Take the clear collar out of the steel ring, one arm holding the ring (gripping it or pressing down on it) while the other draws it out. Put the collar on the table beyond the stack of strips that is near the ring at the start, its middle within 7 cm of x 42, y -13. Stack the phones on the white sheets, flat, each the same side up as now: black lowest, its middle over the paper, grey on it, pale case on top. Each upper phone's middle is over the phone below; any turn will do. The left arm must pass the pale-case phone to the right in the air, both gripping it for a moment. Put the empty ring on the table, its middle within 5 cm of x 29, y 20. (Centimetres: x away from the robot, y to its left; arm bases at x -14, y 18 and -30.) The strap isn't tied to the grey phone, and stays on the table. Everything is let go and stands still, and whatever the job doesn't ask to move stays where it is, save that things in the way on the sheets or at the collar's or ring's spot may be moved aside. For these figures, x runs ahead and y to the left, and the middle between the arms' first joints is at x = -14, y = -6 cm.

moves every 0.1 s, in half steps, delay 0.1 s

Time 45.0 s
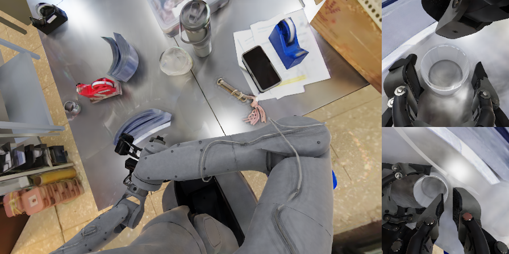C577 R434656239462591515536499593012e537593243 L433661237530540587594504466069e362600138

R498502493 L500500500500500500495
R498502493
R500502494
hold
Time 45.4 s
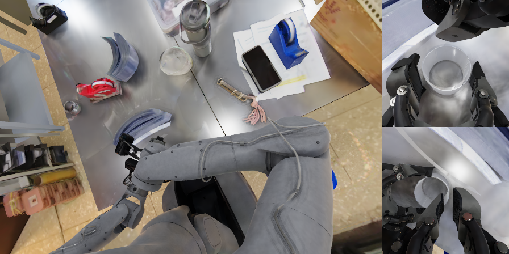C577 R434657239462591515535499594012e537593243 L433661237530540587594504466065e362600138

L498500499500500500486
L500500500500500500486
L498502499500500500487
L500502500500500500487
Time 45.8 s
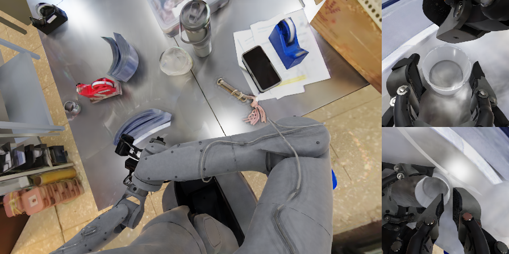C577 R434657238462591515535499594012e537593243 L433661237530540587594504466064e362600138

L500500500500500500487
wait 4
R499506502
R499512504
R501516504
R500516500
R500516500
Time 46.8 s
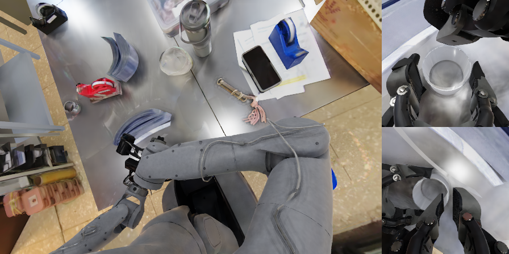C577 R434659239462591515535499594012e537594242 L433661237530540587594504466064e362600138

R500510500
R500508500
R500510500
R500508500
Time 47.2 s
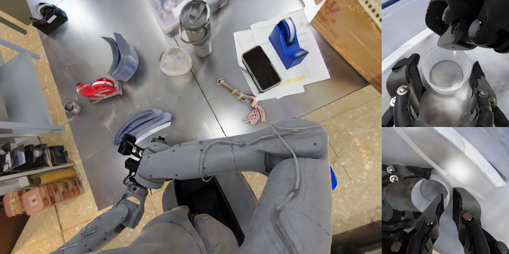C577 R434661239462591515535499594012e537594242 L433661237530540587594504466064e362600138

hold
R499500502500500500495
R499502502500500500495
R499502502500500500495
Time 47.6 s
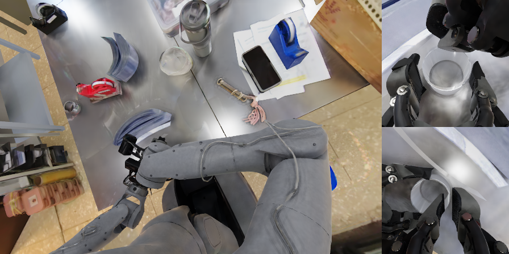C577 R434661239462591515535499594007e537594242 L433661237530540587594504466064e362600138

R499500502500500500495
hold
hold
hold
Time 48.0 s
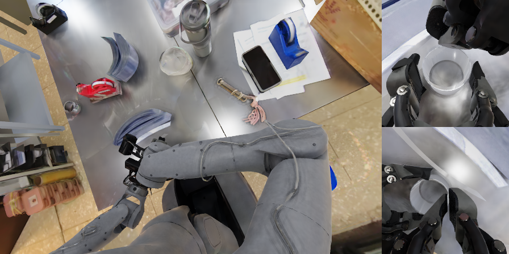C577 R434662239462591515535499594001e537594242 L433661237530540587594504466064e362600138

R500482500
R500466500500500500507
R497450503
R499444504
R499434504
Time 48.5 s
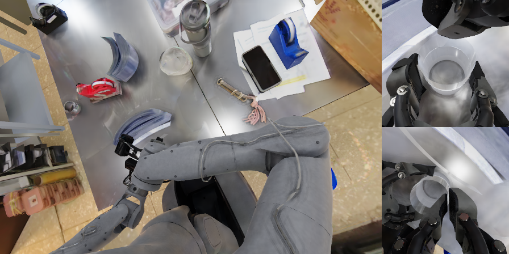C577 R434655238463592514534500594002e536593243 L433661237530540587594504466064e362600138

R499426504
R491430524502502501500
R483436543502506501500
R477454562501508502500 L494490486
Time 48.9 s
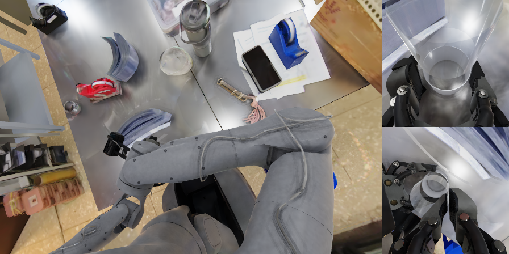C577 R434642240463592514535500594002e535589247 L433661237530540587594504466064e361600138

R476470568501508502500e481474528 L490478472
R476480572502508501500e481472530 L475474459500498500490
R476478574504508501500 L462472453500494500490
R476480572502508501500 L444484463500490500490
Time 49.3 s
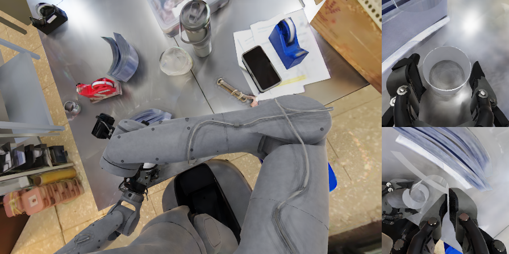C577 R429637253463592516540500592002e531585252 L429657231528540587594504467064e358596134

R476478572502508501500 L437494473501488498490
R476482572502508501500 L429500479500484500490
R477486570502508501500e476474524 L429500479498484499490
R477494570500508500500e475474522 L432498484500486500490
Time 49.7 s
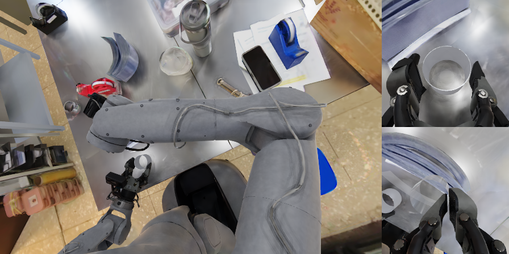C577 R425634267464592518545500589002e526583255 L416656225520540589597504476064e353591127

R480500575502508501500 L428498489500488500490
R481512570500510500500 L428498495500488500490e492478472
R482520568500510500500 L425498500500488500490e493480475
R481528563500510500500 L427498507500488500490
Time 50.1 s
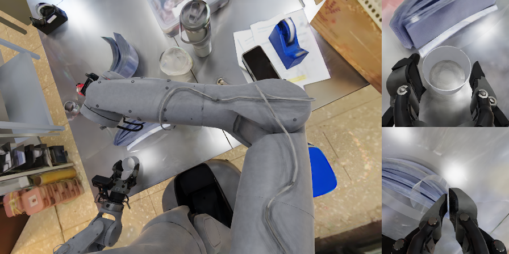C577 R421635281465592520550500587002e521581258 L402656223513540591599503485064e350586122

R484534560500510500500 L426500511501490502490
R485540556500510500500 L428498518502492501490
R485544556500510500500 L425500519500492500490
R486548552500510500500 L424496523501492502490
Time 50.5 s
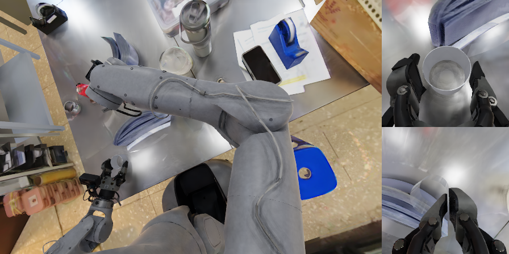C577 R417642293467591523555500583002e515582258 L388656225507540591600503491064e348583120

R490550549500510500500 L424496523501492502490
R492548535500506500500 L426498524502492501490
R495544524500504500500 L424498523502490501490
R496540513 L427496522501490502490
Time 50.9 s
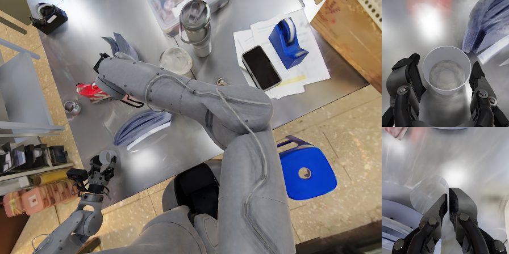C577 R415652302467591525560500580002e509584257 L373656229502540592600503497064e346580121

R498540508 L427496522501492502490
R499534502 L431496521500494500490
R502526499 L438496519500494500490
R502518499 L451496517501494502490e502504499
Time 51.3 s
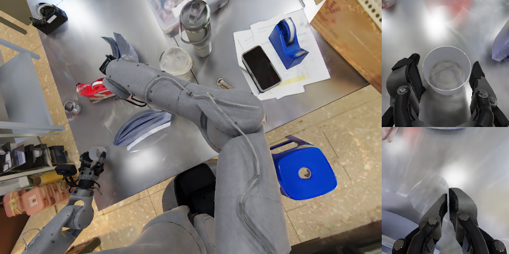C577 R414658304467591525560500580002e506586256 L360656233497540591600503502064e345579122

R501514498 L464504514e508512500
R501512498 L476510512500496500490
R501510498 L480510511
R500506500 L486504511
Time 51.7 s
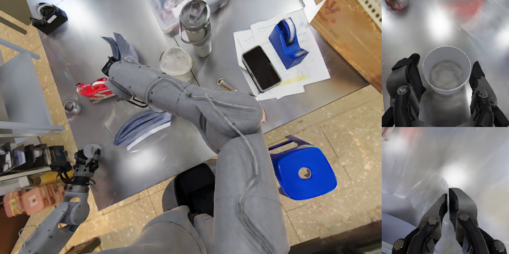C577 R414661304467591525560500580002e505586255 L353657235494541591600504504064e346580123

R500504500 L491506510
L495510509
L497510510
L498506508
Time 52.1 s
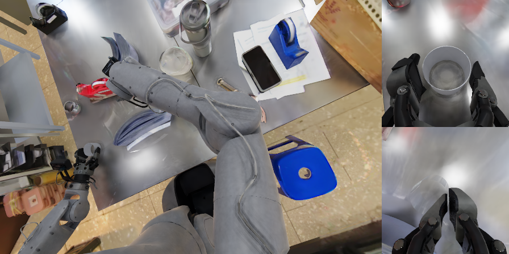C577 R414661304468591525560500580002e505587255 L351659237494541591600504505064e346582124

L500506506
L500508506
L501506504
L501500502
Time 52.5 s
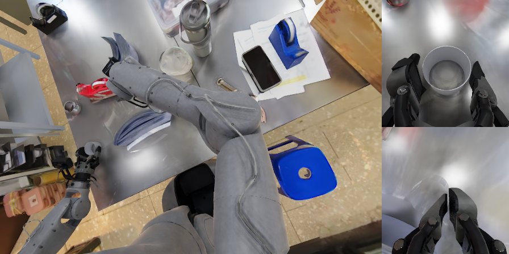C577 R414661304468591525560500580002e505587255 L351661238494541591600504505064e347583125

hold
hold
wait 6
R500500500500502500515 L500500500502500501522
R500500500500502500515 L500500500502500501522
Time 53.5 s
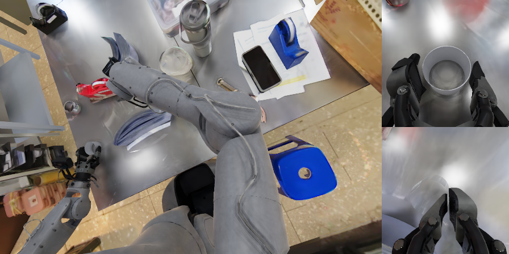C577 R414661304468591525560499580003e505587255 L351660238494540591600504505065e347584125

R500500500500500500510 L500504500500498500516
hold
hold
hold
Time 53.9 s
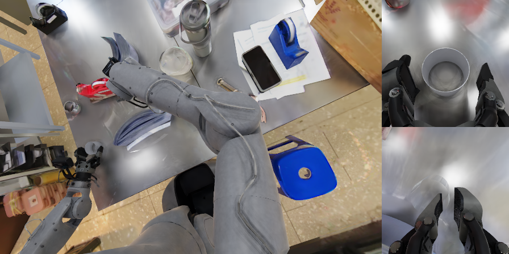C577 R414661303468591525561500580015e505587255 L352660238494539592600504505084e347584125

hold
R500484500 L500490485
R500468500 L502480473
R504442499 L501464461
R509424498 L503450455
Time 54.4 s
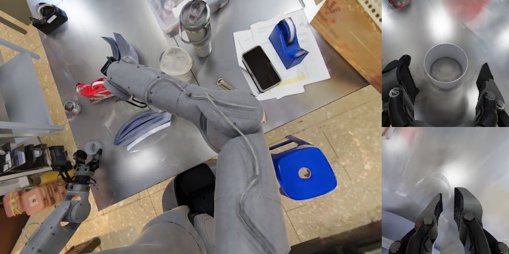C577 R415658303468592525560499580015e506586256 L352658235493540592600504506084e346580122

R513416498 L503436455
R516418496 L504428459
R514438496 L504440472
R509454498 L504458480
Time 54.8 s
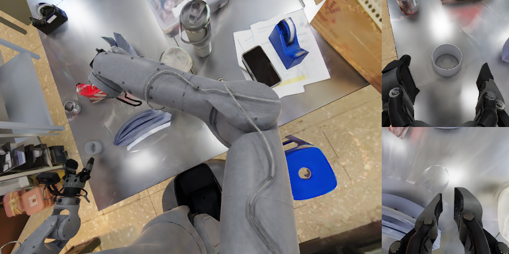C577 R417643301468592525560499580015e512582259 L352646226493540592600504506084e341569116

R504476499 L503480490
R501488502 L499492498
hold
hold
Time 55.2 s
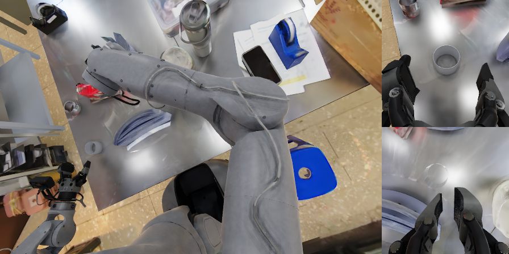C577 R418639301468591525560499580015e513580259 L353642224493540592600504505084e340564115

hold
hold
hold
hold
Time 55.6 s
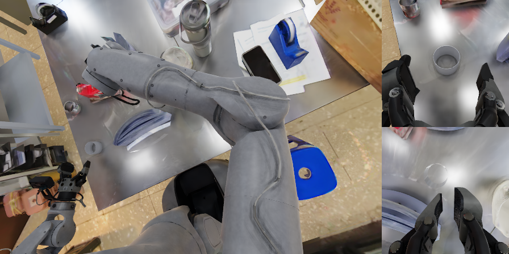C577 R418639301468591525560499580015e514580259 L352642224493540592600504506084e340564115

hold
hold
hold
hold
